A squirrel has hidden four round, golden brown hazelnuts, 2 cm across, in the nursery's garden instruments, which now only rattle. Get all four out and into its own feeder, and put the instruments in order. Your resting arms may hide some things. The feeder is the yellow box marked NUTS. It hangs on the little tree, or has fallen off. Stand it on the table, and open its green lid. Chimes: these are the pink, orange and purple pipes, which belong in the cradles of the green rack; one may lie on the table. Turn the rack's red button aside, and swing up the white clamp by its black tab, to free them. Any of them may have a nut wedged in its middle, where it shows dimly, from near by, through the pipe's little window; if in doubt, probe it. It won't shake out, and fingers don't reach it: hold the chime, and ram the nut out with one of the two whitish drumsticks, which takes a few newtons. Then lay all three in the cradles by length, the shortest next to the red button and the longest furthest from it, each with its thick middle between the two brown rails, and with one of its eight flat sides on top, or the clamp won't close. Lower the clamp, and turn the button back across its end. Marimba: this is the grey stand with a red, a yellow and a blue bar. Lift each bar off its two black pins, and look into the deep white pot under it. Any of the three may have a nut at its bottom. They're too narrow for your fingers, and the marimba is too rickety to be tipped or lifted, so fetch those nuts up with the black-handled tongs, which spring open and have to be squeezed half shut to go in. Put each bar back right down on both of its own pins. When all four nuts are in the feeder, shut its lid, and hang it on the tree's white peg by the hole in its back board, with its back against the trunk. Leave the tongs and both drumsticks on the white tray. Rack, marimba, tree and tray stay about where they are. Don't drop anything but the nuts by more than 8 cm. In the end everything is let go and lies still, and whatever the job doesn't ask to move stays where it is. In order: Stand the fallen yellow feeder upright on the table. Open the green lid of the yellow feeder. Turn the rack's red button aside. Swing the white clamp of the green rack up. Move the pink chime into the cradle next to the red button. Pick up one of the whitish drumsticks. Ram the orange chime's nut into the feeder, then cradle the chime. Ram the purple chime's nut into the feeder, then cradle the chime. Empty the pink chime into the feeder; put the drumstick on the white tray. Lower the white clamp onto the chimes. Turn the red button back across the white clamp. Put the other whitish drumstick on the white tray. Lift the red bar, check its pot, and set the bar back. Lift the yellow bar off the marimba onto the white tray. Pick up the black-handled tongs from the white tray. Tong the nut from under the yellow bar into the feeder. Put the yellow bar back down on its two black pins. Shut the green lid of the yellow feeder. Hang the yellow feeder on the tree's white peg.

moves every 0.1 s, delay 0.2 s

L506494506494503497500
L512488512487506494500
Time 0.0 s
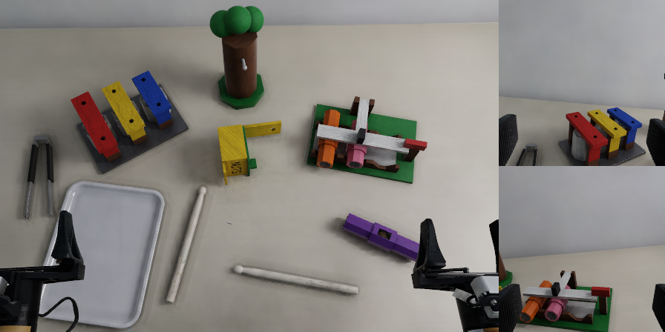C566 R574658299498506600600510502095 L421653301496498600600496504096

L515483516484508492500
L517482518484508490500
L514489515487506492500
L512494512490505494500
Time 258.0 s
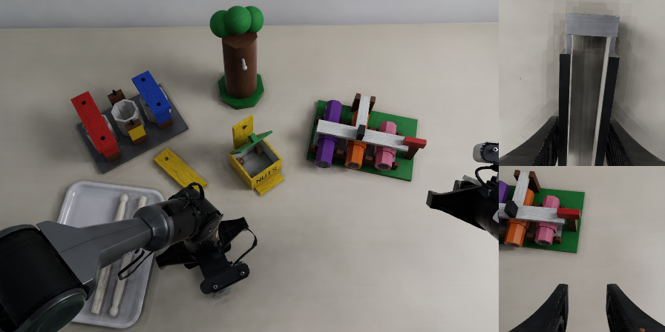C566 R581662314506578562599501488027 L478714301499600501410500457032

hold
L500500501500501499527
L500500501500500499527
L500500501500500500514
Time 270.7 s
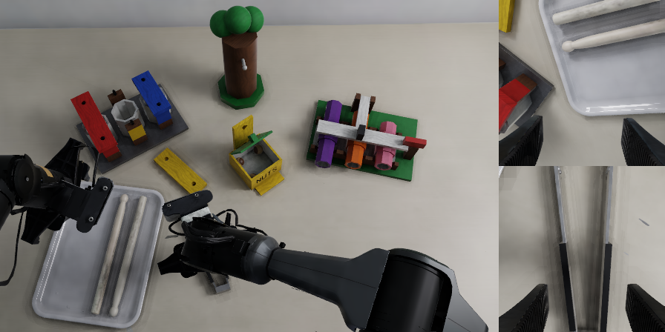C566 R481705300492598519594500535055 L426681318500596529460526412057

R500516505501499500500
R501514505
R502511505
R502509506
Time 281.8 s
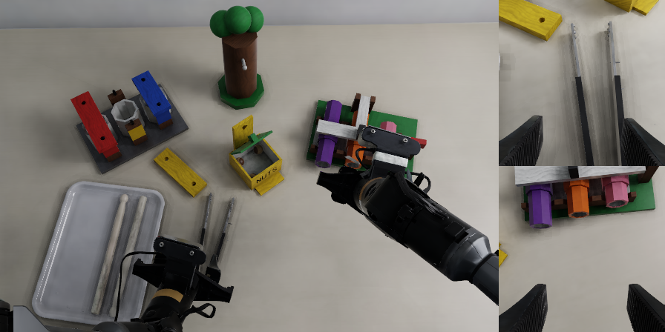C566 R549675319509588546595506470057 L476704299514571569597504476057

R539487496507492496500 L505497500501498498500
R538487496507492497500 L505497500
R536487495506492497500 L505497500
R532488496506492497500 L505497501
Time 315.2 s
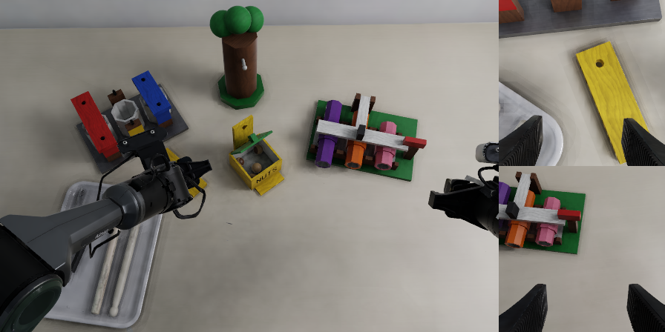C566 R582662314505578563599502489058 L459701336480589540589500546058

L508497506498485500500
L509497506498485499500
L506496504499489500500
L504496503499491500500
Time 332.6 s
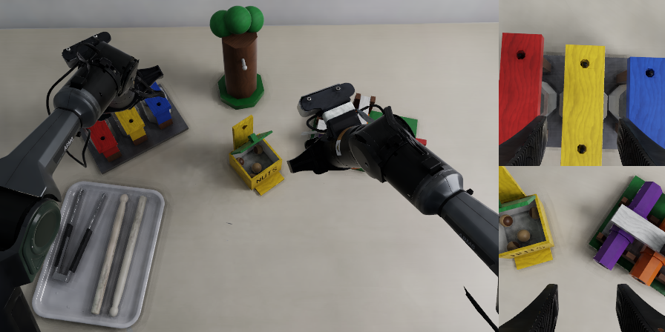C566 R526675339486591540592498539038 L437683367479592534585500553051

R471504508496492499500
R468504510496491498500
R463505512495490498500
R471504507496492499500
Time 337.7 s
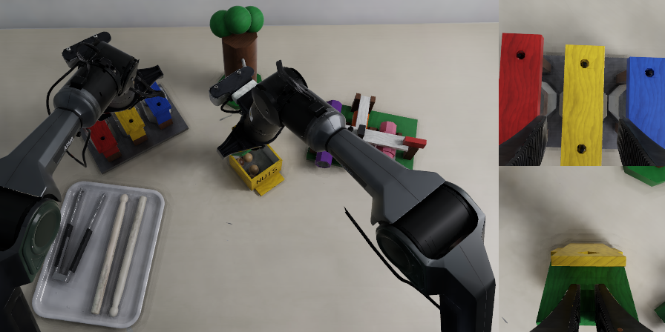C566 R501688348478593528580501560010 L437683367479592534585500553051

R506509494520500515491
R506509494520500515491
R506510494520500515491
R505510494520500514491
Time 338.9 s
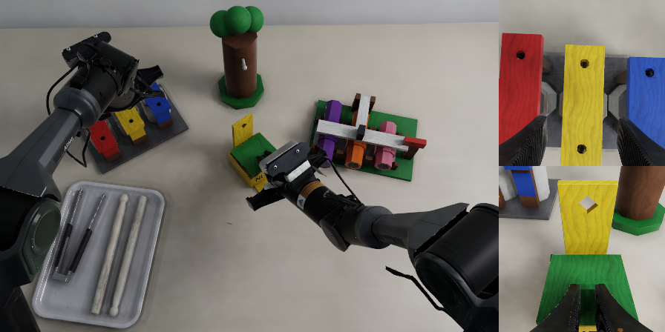C566 R505696343446542573580500560010 L437683367479592534585500553051

R502509495510499508491
R502508495509499507491
R502506495506499505491
R502504496503499502491
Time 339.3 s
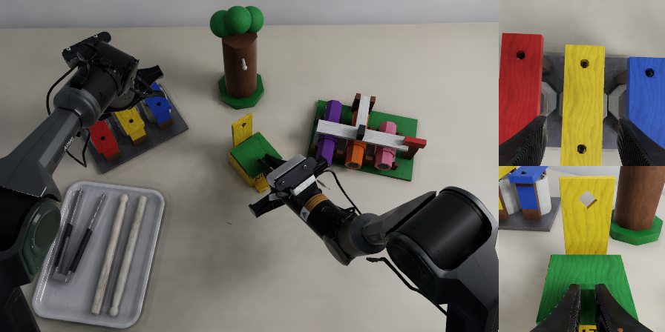C566 R505698343443530576580500560010 L437683367479592534585500553051

R502503496
R502503496
R502503496
R502503496
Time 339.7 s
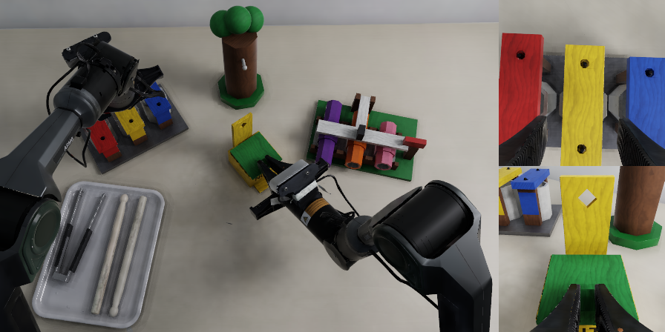C566 R505699343443528577580500560010 L437683367479592534585500553051

R502503496
R501503497
R501503498
R501503499
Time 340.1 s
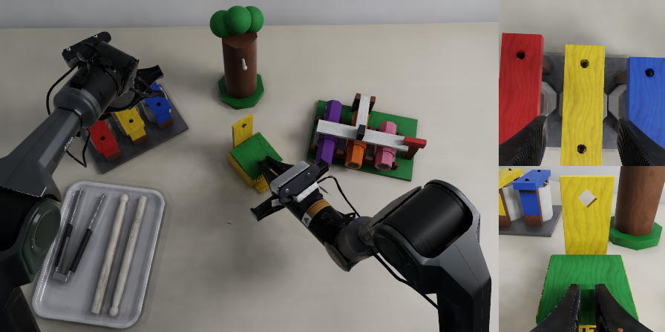C566 R506699342442527577580500560010 L437683367479592534585500553051

R501503499
R500503499
R500502499
R501502499
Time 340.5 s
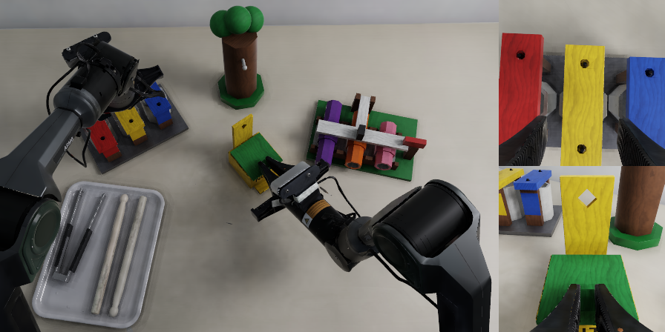C566 R506699342442527577580500560010 L437683367479592534585500553051

R501502499
R500502499
hold
hold
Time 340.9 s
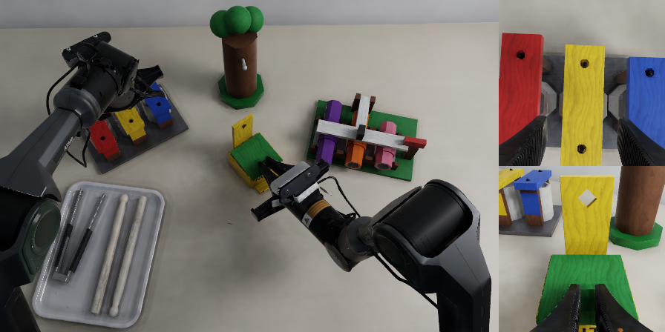C566 R506699342442527577580500560010 L437683367479592534585500553051

hold
hold
hold
hold
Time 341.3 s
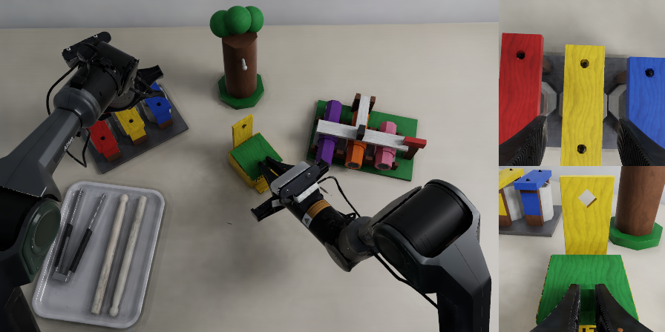C566 R506699342442527577580500560010 L437683367479592534585500553051

hold
hold
hold
hold
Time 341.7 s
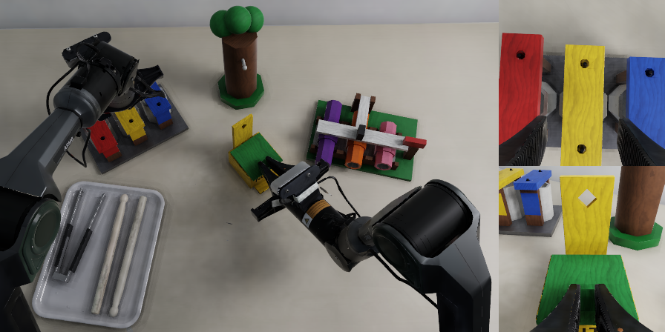C566 R506699342442527577580500560010 L437683367479592534585500553051

hold
hold
hold
hold
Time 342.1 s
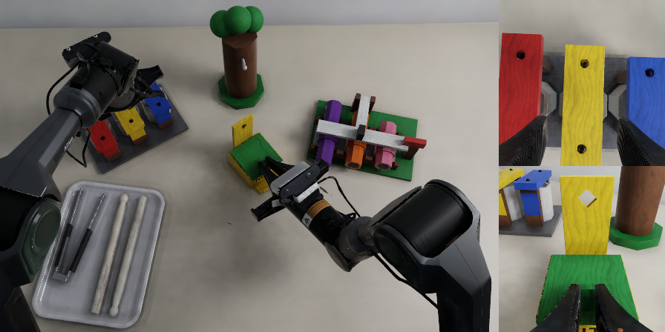C566 R506699342442527577580500560010 L437683367479592534585500553051

hold
R501501500500500500519
R501501500500500500519
R500500500500500501514
R498496501
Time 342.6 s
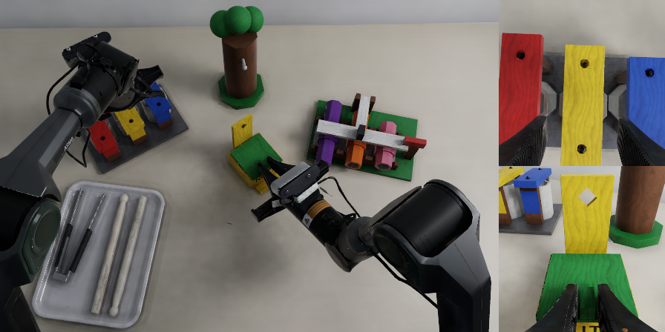C566 R507700342443529577580500560026 L437683367479592534585500553051

R498496501
R498496501
R498497501
R507494490497500499500
R515491479494500496500
R507486489491500493510
R494482506490500493510
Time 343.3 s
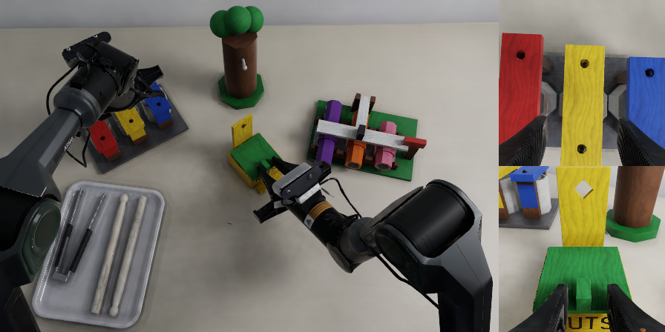C566 R509701339444534575580500560027 L437683367479592534585500553051

R483477521490500493512
R479475527490500493507
R480474526490500492510
R482474523490500492508
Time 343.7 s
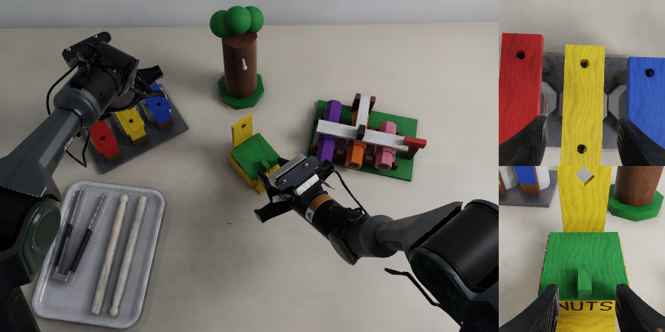C566 R507698341448551569580500560043 L437683367479592534585500553051

R486473518490500493513
R488472516491500493509
R492467512490501493511
R494463509489501492508
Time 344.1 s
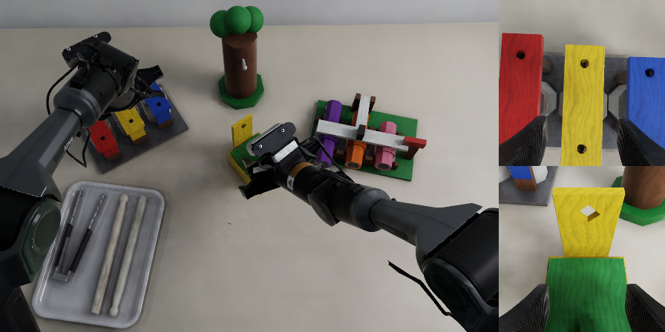C566 R502694346455566560580501560058 L437683367479592534585500553051

R496469505493501495500
R497477504
R497483504
R496484505503500503500
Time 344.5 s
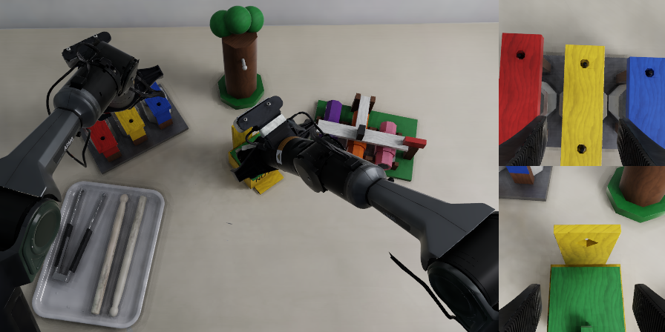C566 R502689347462578551581500559066 L437683367479592534585500553051

R495483506504500504500
R495482507505500504500
R496484506504500504500
R497489505503500503500
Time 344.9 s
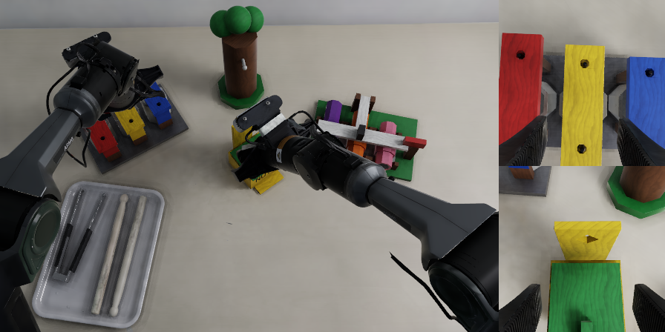C566 R502688347462577551580500560066 L437683367479592534585500553051

R497493503
R499497502
hold
hold
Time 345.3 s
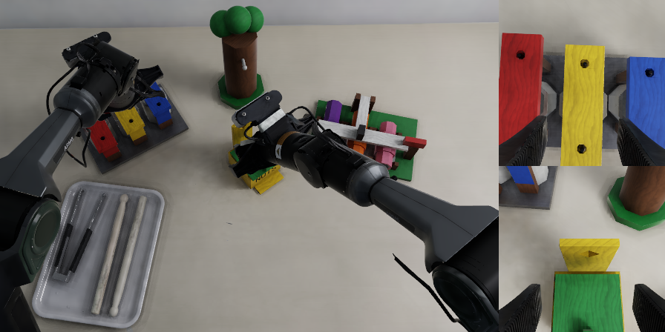C566 R501685348460575553580501560066 L437683367479592534585500553051

hold
hold
R497506507
R494511513
R494511512
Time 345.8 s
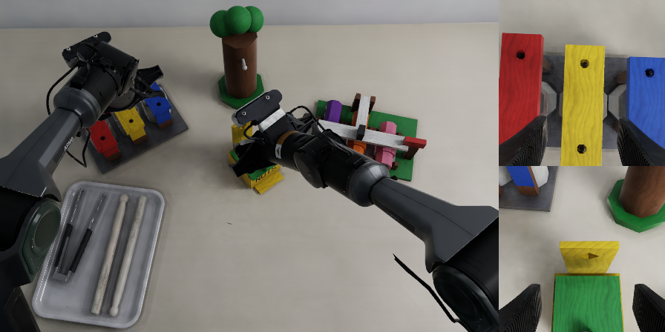C566 R500685349459574553580501560066 L437683367479592534585500553051

R495516510
R495517508
R495517509
R495516508
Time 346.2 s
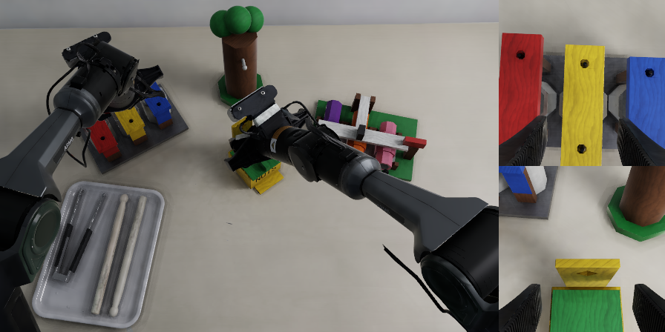C566 R498687352459574553580501560066 L437683367479592534585500553051

R497512505
R498512505
R498512505
R497513505
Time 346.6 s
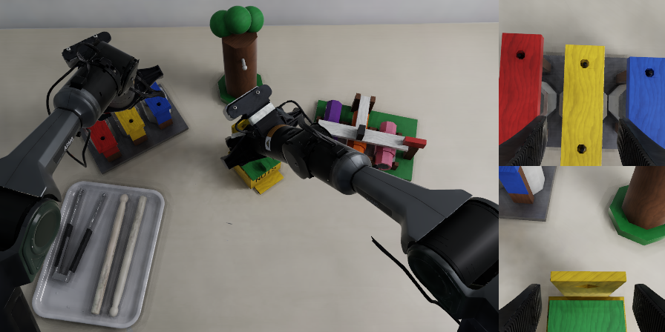C566 R496690354459574553580501560066 L437683367479592534585500553051

R497513505
R498511504
R499509502
R500508501
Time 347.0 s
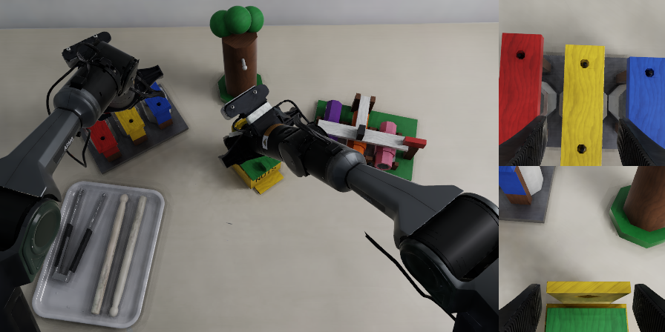C566 R495692356459574553580501560066 L437683367479592534585500553051

R501507501
R501507500
R501507500
R501506500
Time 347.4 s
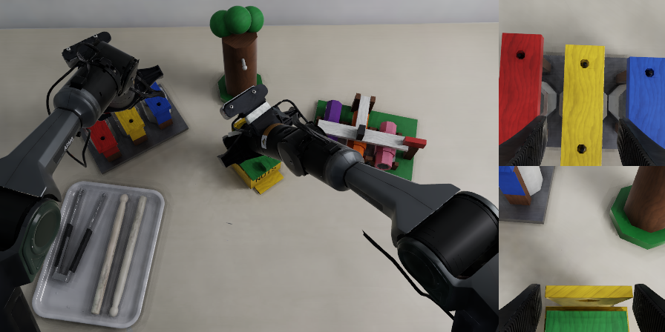C566 R495692356459574553580501560066 L437683367479592534585500553051

R501504500
hold
hold
hold
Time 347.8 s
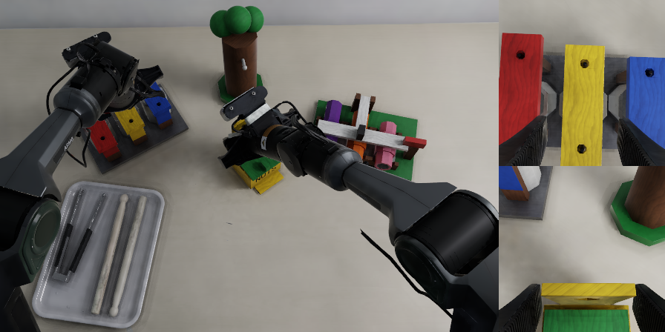C566 R495694356460575553580501560066 L437683367479592534585500553051

R500500500501500500464
R500500500501500500464
R500500500500500500478
R500501499500500500487
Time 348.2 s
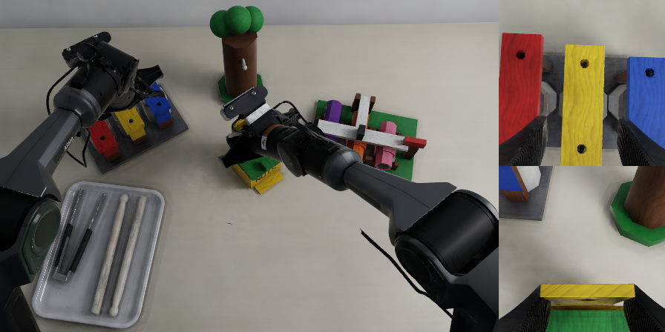C566 R495694356460574553580501560044 L437683367479592534585500553051

R500501499500500500487
R500500499500500500487
R500486499
R501473498
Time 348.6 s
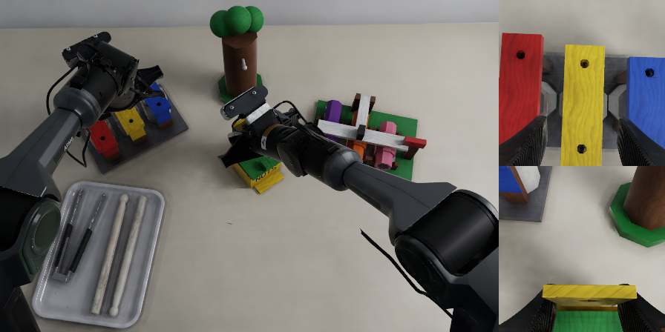C566 R495694356460574553580501559044 L437683367479592534585500553051

R501468506500505500490
R500464515500511500490
R500471525501517501490
R503481528501521501490
